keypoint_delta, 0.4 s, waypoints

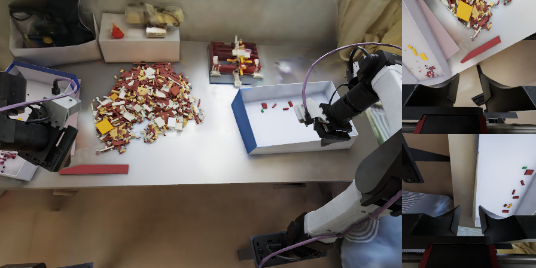R 413 582 331, -27 96 -11, -14 7 99, 48. L -273 585 236, 19 91 37, 89 0 -45, 57. Camera 726, 11 88 47, 99 -12 0

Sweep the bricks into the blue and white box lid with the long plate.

R500499501498501506500500497 L500500500504500498496500502
